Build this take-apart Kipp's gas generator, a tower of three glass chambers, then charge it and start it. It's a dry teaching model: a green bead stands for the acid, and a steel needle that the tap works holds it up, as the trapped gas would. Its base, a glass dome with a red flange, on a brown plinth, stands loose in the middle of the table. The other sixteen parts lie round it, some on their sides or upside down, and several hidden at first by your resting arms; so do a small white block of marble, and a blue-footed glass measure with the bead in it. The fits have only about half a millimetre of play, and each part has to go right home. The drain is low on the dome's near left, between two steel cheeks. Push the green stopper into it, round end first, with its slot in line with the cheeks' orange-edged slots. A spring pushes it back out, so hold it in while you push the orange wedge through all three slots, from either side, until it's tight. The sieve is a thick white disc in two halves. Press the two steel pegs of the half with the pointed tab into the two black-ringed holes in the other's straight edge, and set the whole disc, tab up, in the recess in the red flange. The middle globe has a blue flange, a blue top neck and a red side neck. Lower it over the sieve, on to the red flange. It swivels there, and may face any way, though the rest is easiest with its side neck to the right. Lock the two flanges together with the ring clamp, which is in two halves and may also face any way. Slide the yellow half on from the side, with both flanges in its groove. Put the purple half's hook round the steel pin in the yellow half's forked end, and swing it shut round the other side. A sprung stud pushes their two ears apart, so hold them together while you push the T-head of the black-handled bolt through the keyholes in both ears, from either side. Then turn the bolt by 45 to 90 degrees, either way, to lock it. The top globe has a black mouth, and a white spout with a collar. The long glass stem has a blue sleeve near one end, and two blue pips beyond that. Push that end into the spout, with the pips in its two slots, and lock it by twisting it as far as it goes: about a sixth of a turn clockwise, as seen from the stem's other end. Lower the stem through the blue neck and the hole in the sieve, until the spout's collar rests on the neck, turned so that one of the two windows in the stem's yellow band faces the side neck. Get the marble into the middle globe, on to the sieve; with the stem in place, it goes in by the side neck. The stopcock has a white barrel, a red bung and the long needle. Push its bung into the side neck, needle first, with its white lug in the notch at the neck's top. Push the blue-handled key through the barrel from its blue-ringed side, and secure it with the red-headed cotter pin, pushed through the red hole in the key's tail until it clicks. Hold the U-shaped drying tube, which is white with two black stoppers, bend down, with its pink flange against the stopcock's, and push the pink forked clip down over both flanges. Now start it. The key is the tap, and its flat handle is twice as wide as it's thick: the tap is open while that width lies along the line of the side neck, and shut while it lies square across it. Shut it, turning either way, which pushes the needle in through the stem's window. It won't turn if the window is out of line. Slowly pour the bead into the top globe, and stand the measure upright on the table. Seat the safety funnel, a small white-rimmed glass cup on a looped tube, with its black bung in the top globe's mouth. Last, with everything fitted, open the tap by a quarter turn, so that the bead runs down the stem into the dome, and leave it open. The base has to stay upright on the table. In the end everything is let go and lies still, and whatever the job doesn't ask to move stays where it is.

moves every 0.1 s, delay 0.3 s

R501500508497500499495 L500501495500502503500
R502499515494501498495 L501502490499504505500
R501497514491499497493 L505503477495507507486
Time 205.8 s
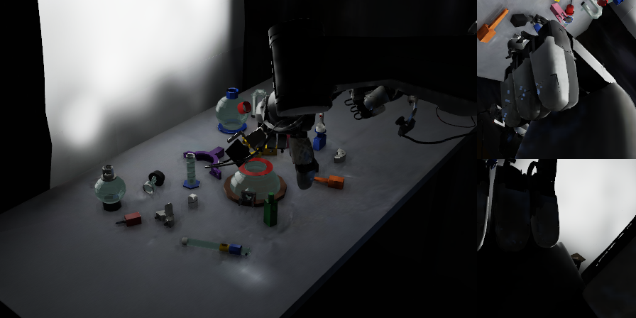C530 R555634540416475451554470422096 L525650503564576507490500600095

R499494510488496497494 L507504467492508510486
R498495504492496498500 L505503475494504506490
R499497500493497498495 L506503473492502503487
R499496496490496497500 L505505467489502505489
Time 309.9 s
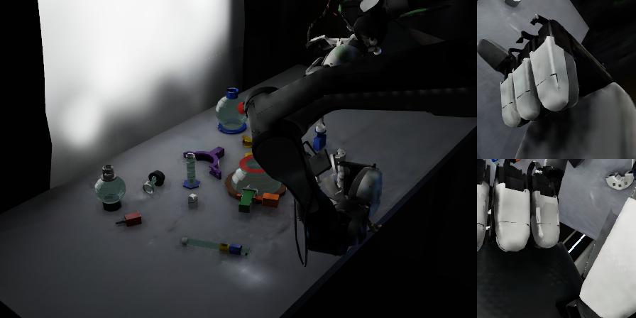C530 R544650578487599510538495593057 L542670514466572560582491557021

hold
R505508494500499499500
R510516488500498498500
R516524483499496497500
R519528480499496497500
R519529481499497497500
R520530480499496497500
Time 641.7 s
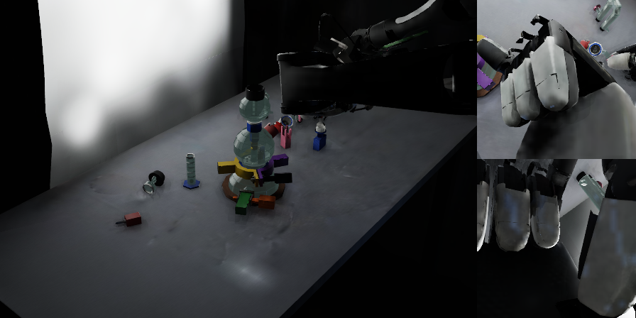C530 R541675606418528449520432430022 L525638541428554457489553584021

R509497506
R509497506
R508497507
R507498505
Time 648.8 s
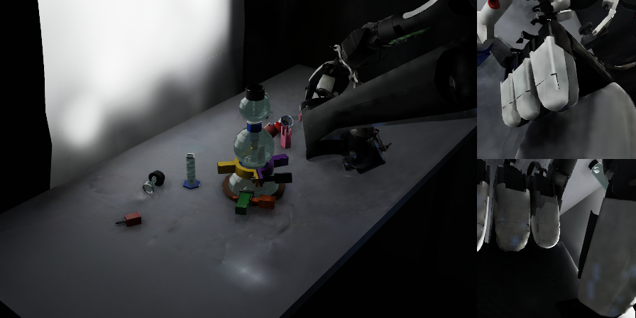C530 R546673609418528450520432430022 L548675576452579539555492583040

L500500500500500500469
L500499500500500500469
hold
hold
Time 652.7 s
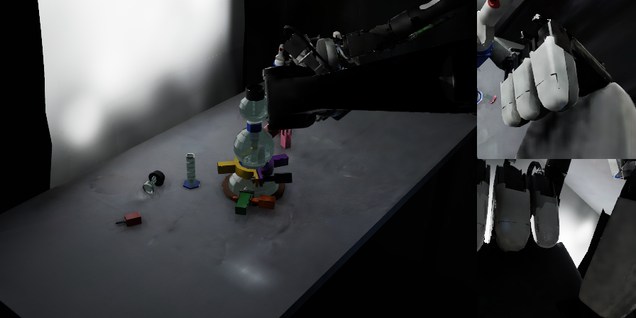C530 R547664614469592476582513445045 L522632575441567545539476589034

R497512494516494499505
R498513494511496499505
R498514494506497499500
R499512496506497499500
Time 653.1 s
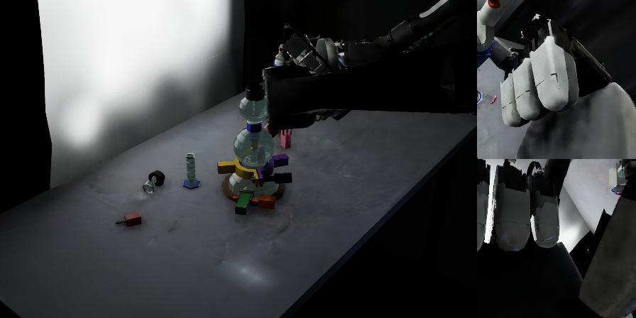C530 R546665615472596496587524456046 L522632575441567545539476589034

R500510497506497500500
R500510499506498500500
R500509500505498499500
R500506498
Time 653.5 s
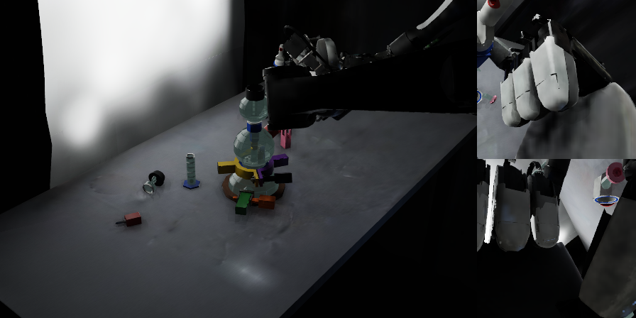C530 R546669613472596503589527462046 L522632575441567545540476589034

R500503498
hold
hold
hold
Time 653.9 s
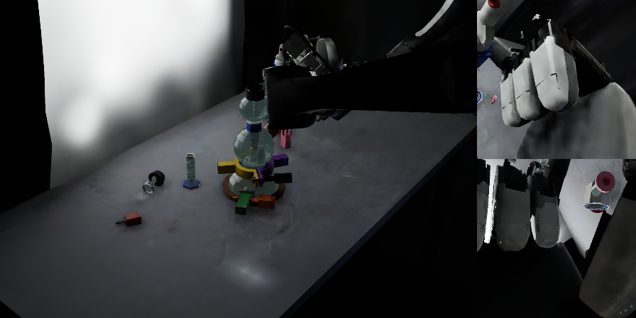C530 R546672613473596506589527464046 L522632575441567545540476589034

R496494496499501504500
R492487492496501507500
R489488485493501511500
R488492480492501514500
R486498481492501515500
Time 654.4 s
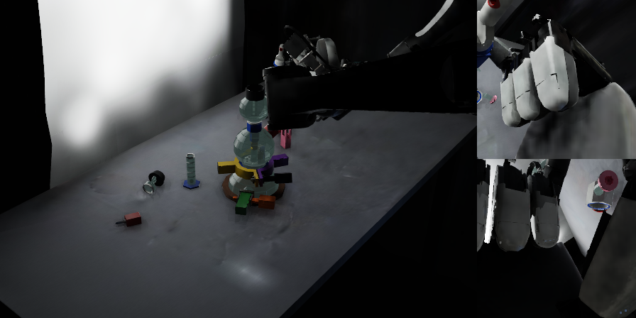C530 R545670611470595505588530463046 L522632575441567545540476589034

R485505481491501515500
R483510482491502513500
R483512485492502511500
R488509490495501507500
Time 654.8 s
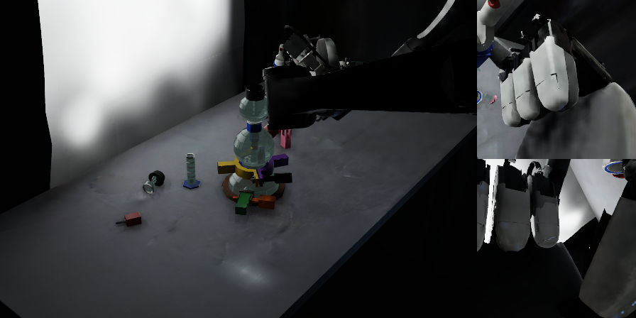C530 R539667605449586495579544457046 L522632575441567545540476589034

R490508494498501505500
R489507496498501504500
R489506497498501504500
R491505496498501503500
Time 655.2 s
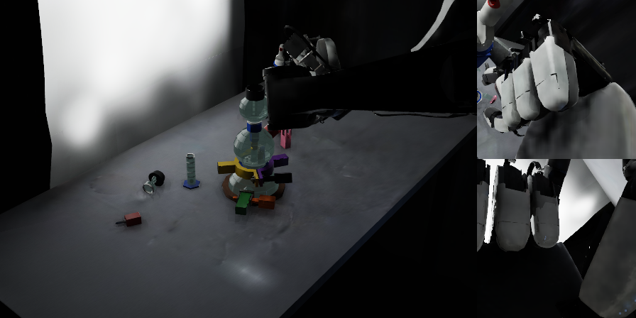C530 R534671600441580489573548452046 L522632575441567545540476589034

R493505497
R494506498
R494506498
R494506498
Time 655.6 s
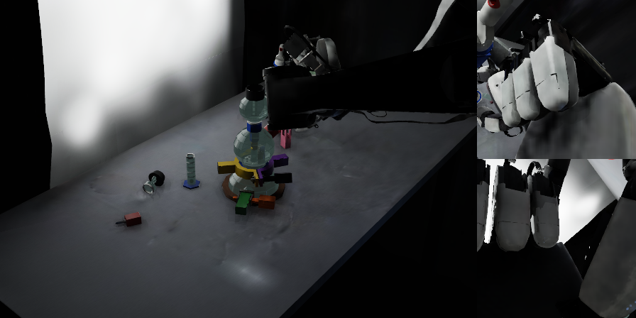C530 R531673599438577488571550450046 L522632575441567545540476589034

R495505498
R497505497499499500460
R498504496498499500460
R498504496498499500466
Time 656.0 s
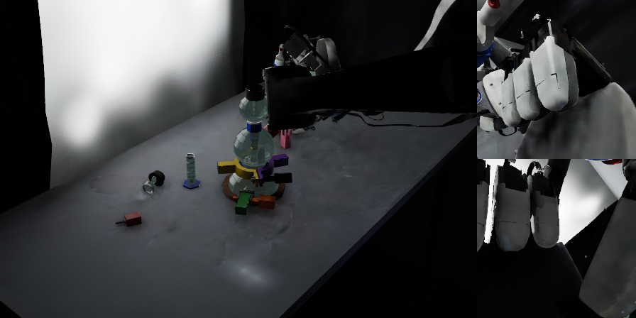C530 R529674600436577490570552450046 L522632575441567545540476589034

R498504496498500499474
R498504496498500499474
R498504496499499500474
R499503496
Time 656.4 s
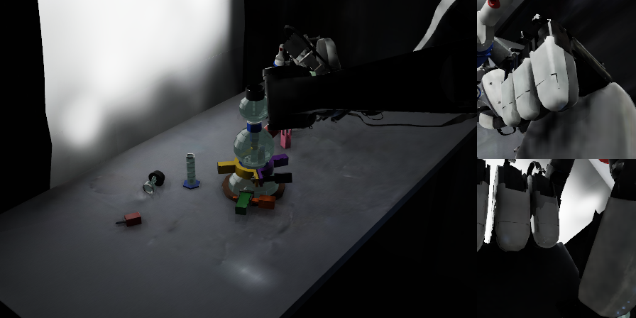C530 R529674600436576489570551451031 L522632575441567545540476589034

R499503497
R500504497
R500503497
R500503497
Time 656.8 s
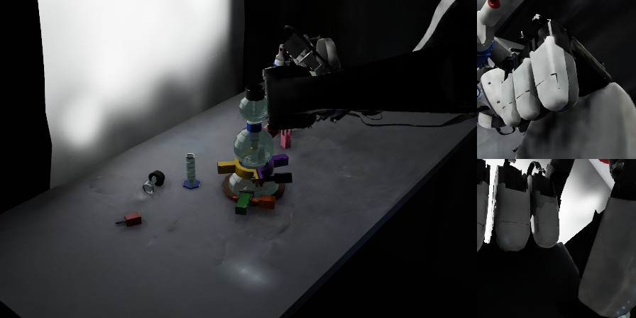C530 R529674600436576489570551451031 L522632575441567545540476589034

R500504497
R500503497
R500503497
R500503498
R500503498
R500503497
R500503497
R500504497
R500504497
R500503497
R500503498 L502493498497502498490
R500504497 L503486496495503495490
R500503497 L506472492495506492490
R500503497 L506462488496508491490
R500504497 L503469489498507494490
R500497497 L502472485498507493490
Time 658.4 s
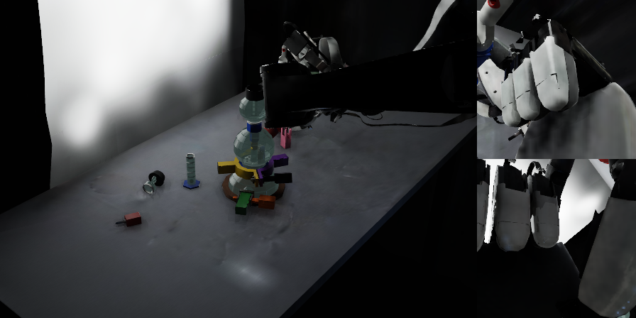C530 R529674600436576489570551451031 L525630573449575541542480588034

R500491497 L504473480496509489490
R501491499 L502478484497506493490
R501480495504499500490 L498477482499505495490
R500467491509498501490 L501482478498506491490
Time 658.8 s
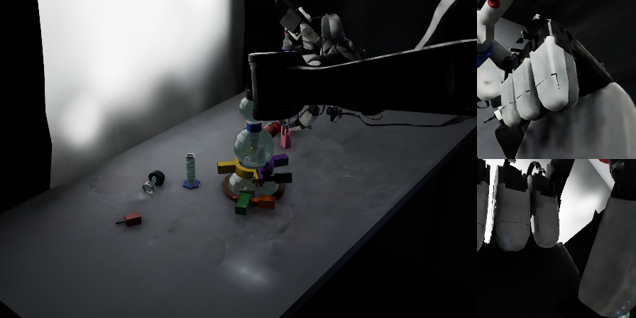C530 R529674599437577488571551451031 L528620568465584542550479584034

R498464490508497503490 L501484477497506492490
R499463489509496504490 L497487475497505492490
R502463486512496503490 L496490471496505491490
R502466485511496503490 L494494471495504492490
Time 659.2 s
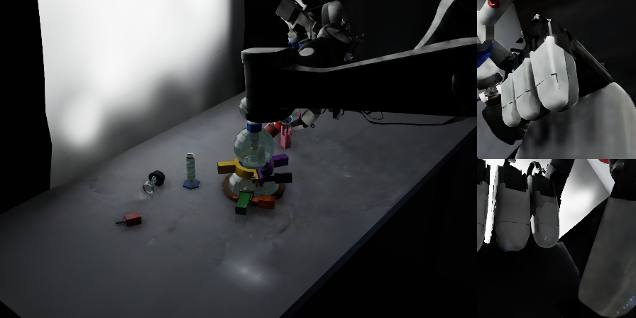C530 R529667593438578490573553457031 L530613561477588542554476580034

R503468481511496504490 L492499468494502492490
R505468480513495505490 L490505465492501491490
R504473482510496505490 L491506470492501493490
R505476482510496505490 L489509470492500494490
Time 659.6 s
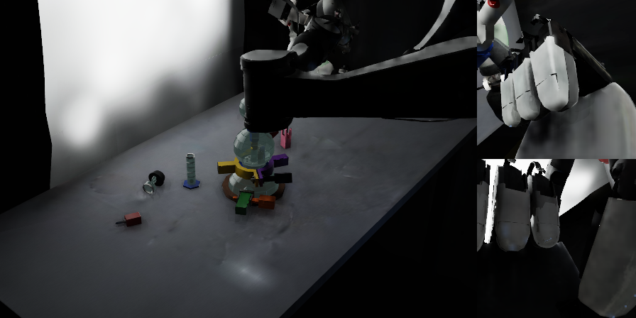C530 R530657587437578499574560470031 L530611551491593537556474578034

R506477480512496505490 L489513469491499492490
R506478481511496505490 L490514470491499493490
R505481478509496506490 L489516470491498494490
R506480477511496507490 L490519469490498493490
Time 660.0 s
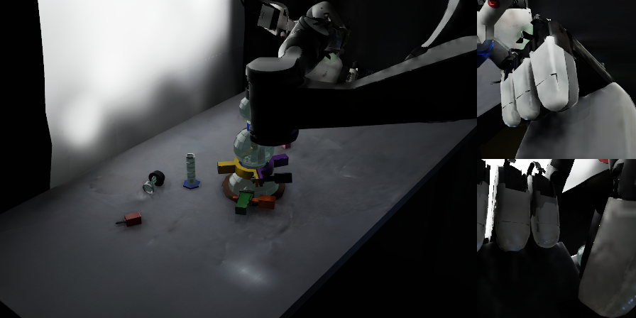C530 R530647579432573507572568486031 L528615539503597525555478580034

R505482477510496507490 L491519470490498493490
R505486476509496507490 L490520470490497493490
R506487475510496507490 L490522469490497493490
R505488475509495507490 L489523470490497494490
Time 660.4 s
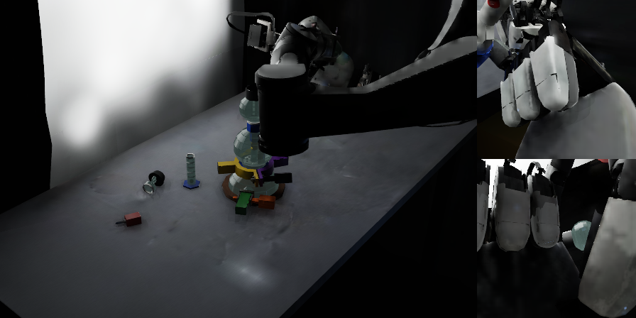C530 R532640571426566513567574500031 L526622529512599513553483583034

R504492475508495507490 L490524470490497494490
R503495476509496507490 L490525470490496494490
R502496477509496506490 L490524470491496495490
R499500479508497505490 L490526471491496495490
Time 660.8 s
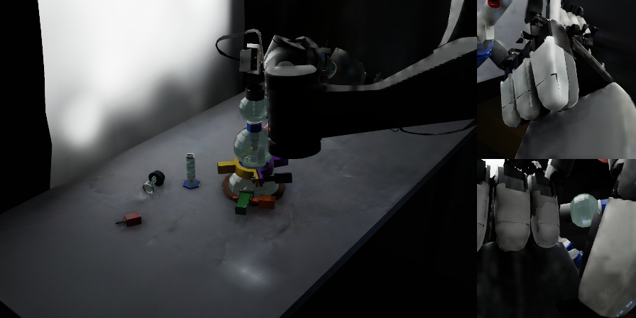C530 R534636561420557517560579515031 L524630518522598501549489586034

R496503481507497505490 L490528471491496494490
R495504483506498504490 L490528472491496495490
R493505485504499503490 L488529473492495496490
R490505489502499502490 L489530476493495497490
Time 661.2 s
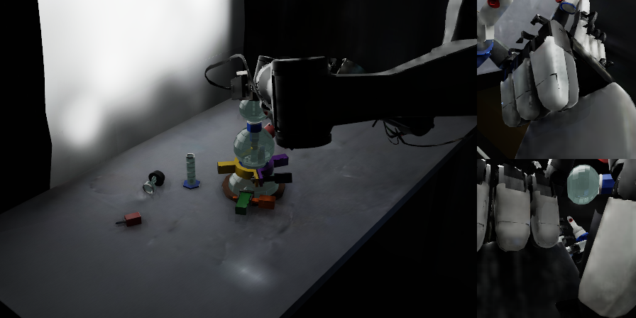C530 R533637553415550518553580527031 L522639508530595491545494589034

R490505492 L489529477493495498490
R493501496 L493519484495497498490
R494499497 L493516488496497499490
R494499498 L493514490497497500490
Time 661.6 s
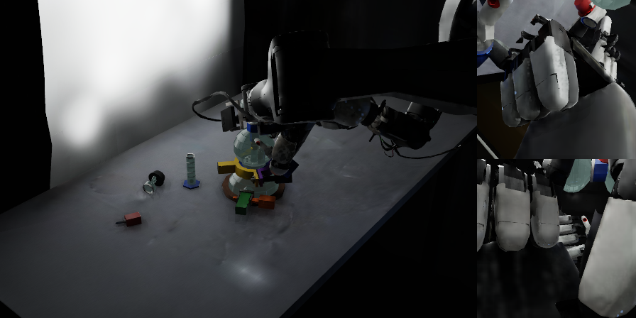C530 R531640547414548518552580531031 L519650500535593485540500592034

R495499499 L493515490497497500490
R495499499 L494512491497497500490
R496498500 L495510492497497500490
R497498501 L495508494
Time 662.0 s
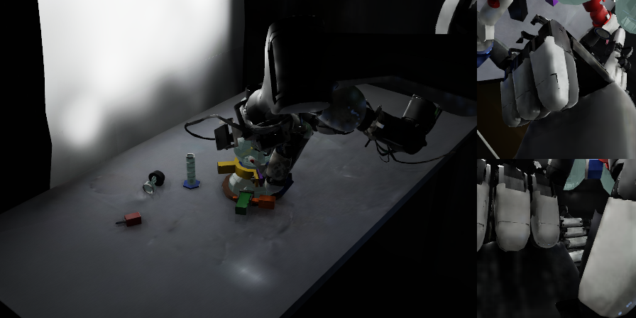C530 R529642545414548518552580531031 L517655496536592484537502593034

R497497501 L495508495499498501490
R497497501 L495508495
R497497501 L497507495498498500490
R497497502 L497506495
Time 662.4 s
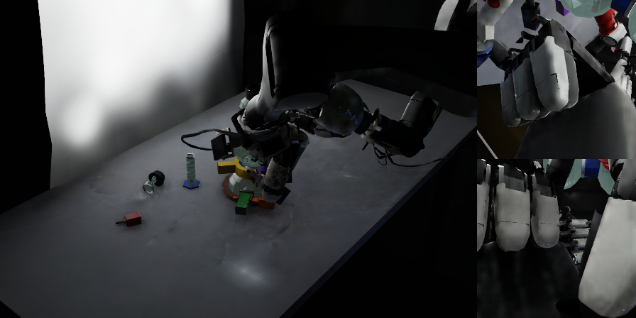C530 R528643544414548518552580531031 L515658494536592483534504594034

R498497503 L497503498
R499496503 L497502499
R500496503 L498501500
R500496503 L498500499
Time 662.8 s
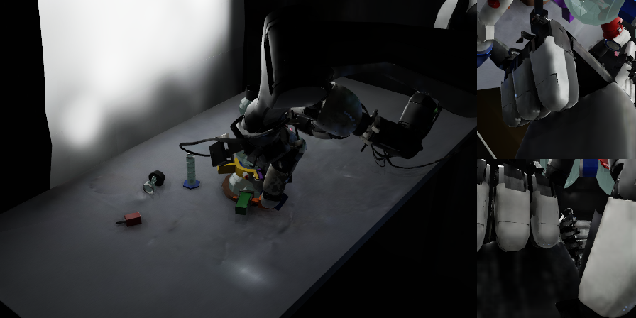C530 R527643544414548518551580531031 L515660492536591482533506594034

R500496502
R500496502 L498500499
R500497502
R500498501
hold
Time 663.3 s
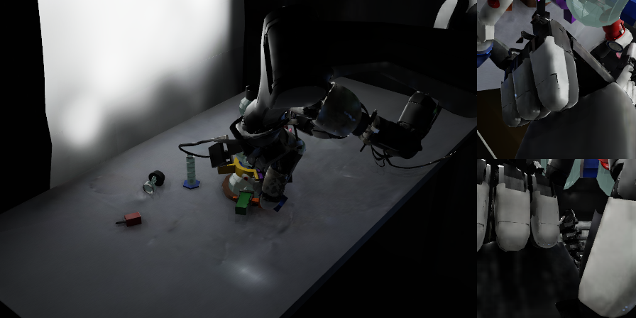C530 R527643544414548519551580532031 L515660492536591482533506594034

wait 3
R505498500500498505490 L503501507500501498490
R510496500499496509490 L506502515500501496490
R507498501500497506490 L507502521501502496490
R502503502 L508501521501502496490
R499503499 L507501518501502497490
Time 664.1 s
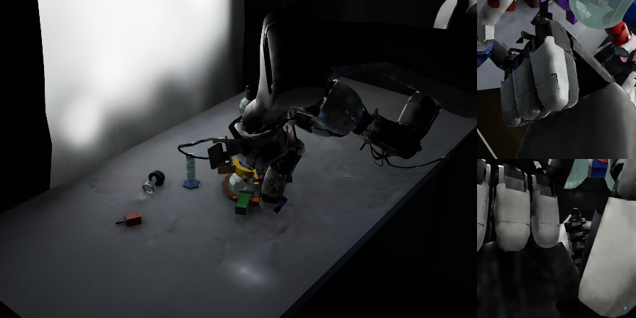C530 R528639544410541516544584533031 L515661493538590480533507594034

R499502498 L505501515501502498490
R498502498 L505501512501501498490
R498502498 L504501510501501498490
R498501499 L504501509
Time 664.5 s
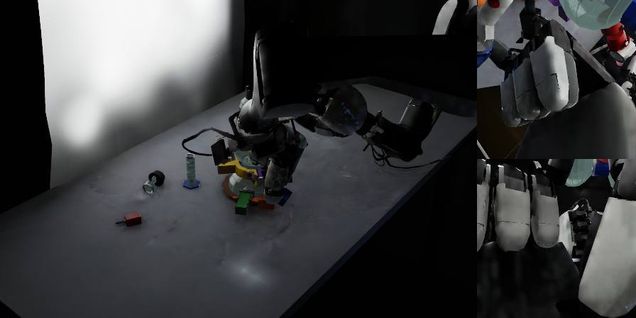C530 R529641545410540516543584533031 L517661499542589480535505593034

L504501509500501498490
R499501499 L504501509
L502500507
L501499504
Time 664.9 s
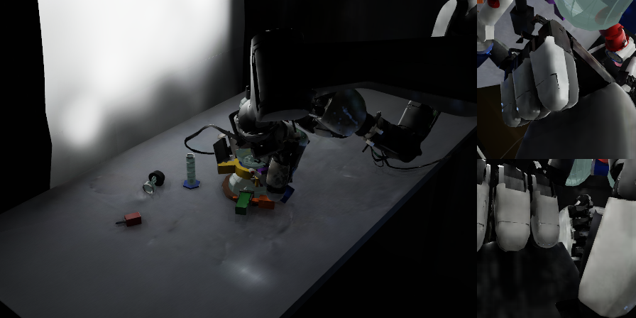C530 R528641545410540516543584533031 L519662502544587479536504593034

hold
hold
hold
R498501498
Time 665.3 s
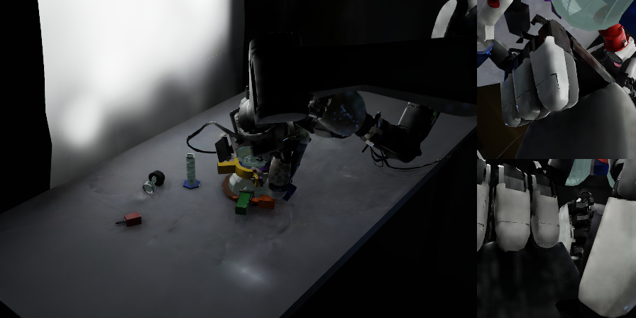C530 R528641545410540516544584533031 L520662504545587479537503593034

R496502496
R496503496499501499490
R497503496498502498490
R498502497499501499490
R498501498501500501490
R499501497502498502490
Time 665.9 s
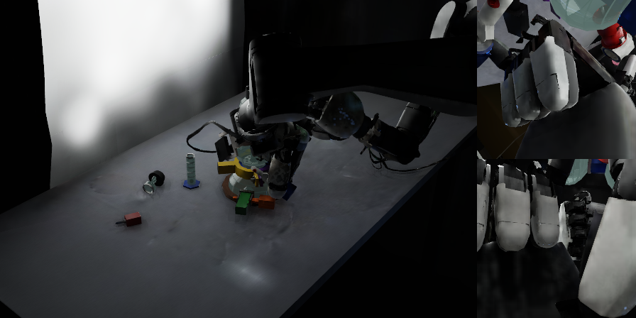C530 R527642544411542517545583532031 L520662504545587479537503593034

R500503498503497503490
R500503499504497503490
R500502498504497503490
R498501498502499501490
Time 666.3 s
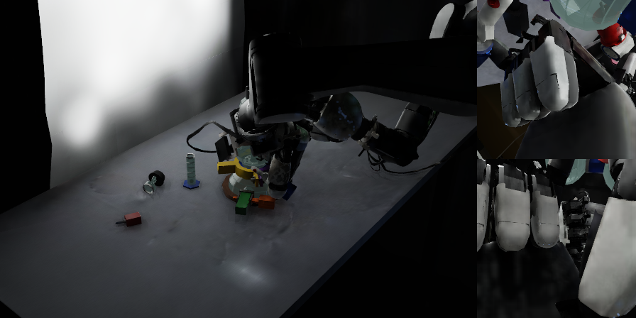C530 R526642543410540516543584535031 L520662504545587479537503593034

R498501498499501499490
R497500499497502498490
R498500500496503497490
R498500499496503497490
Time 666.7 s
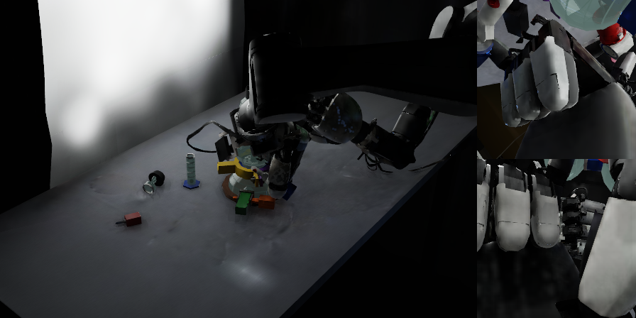C530 R525643543409538516541583538031 L520662504545587479537503593034

R498501497496502498490
R499502497498500499490
R500502498500499500490
R499503497502499501490
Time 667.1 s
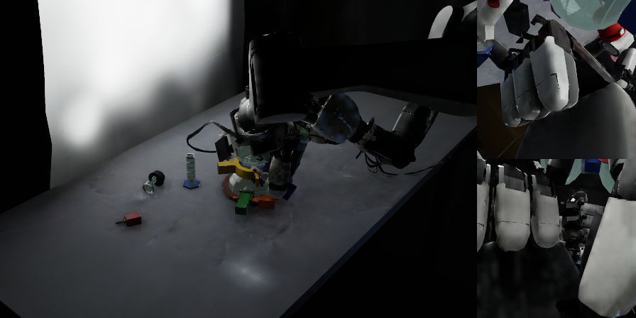C530 R525644542411542517545583532031 L520662504545587479537503593034

R498503495502498502490
R495504494
R494504494
R494504493
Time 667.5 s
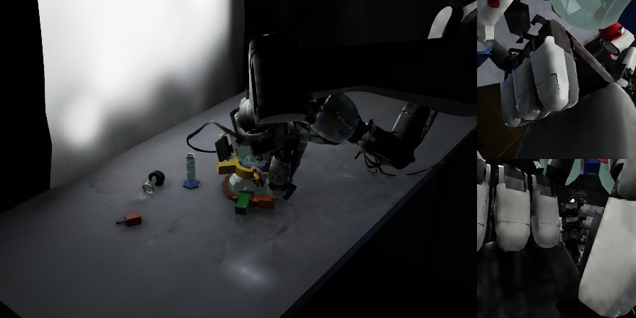C530 R524644542410540517543584533031 L520662504545587479537503593034

R496503494
R497503494
R498503494
R498503494
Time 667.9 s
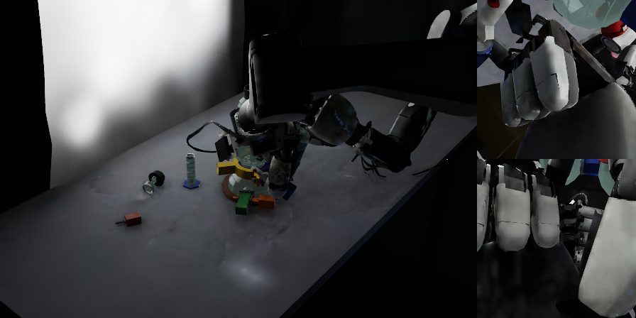C530 R523644542409538518542584534031 L520662504545587479537503593034

R498503494
R498503494
R498503495
R499502496
R499502497
R500502497
R500502497
